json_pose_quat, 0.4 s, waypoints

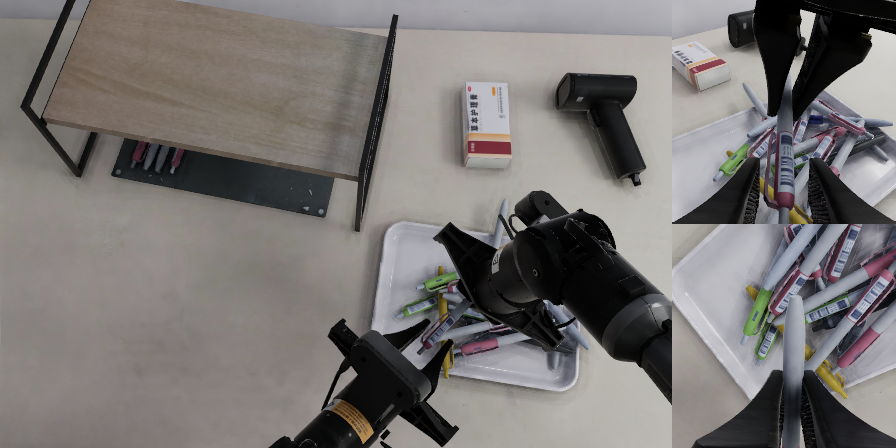R 300 -146 126, 14 15 -98, -65 -73 -20, 10. L 246 -96 124, 70 -63 -33, -67 -75 1, 26. Camera 81 0 877, 37 2 -93, 5 -100 0
{"right": {"position": [0.300, -0.146, 0.126], "rotation": [0.095, -0.929, 0.356, -0.038], "gripper": 0.010}, "left": {"position": [0.246, -0.096, 0.124], "rotation": [0.209, 0.764, -0.288, 0.538], "gripper": 0.026}}

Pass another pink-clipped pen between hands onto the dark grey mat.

{"right": {"position": [0.300, -0.147, 0.126], "rotation": [0.094, -0.930, 0.354, -0.038], "gripper": 0.023}, "left": {"position": [0.247, -0.096, 0.122], "rotation": [0.208, 0.764, -0.289, 0.538], "gripper": 0.000}}
